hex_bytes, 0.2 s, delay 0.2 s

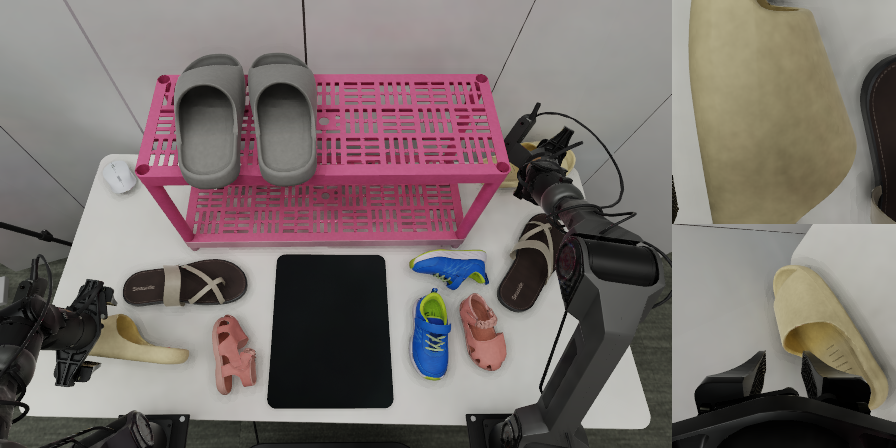R 455 738 554, 41 59 69, -40 80 -45, 35. L -403 746 173, -7 98 19, 12 -18 98, 98. Camera 866, 1 89 46, 100 -1 0

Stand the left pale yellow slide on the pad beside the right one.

7DE80785981F8057EFA4A800800800800800800002
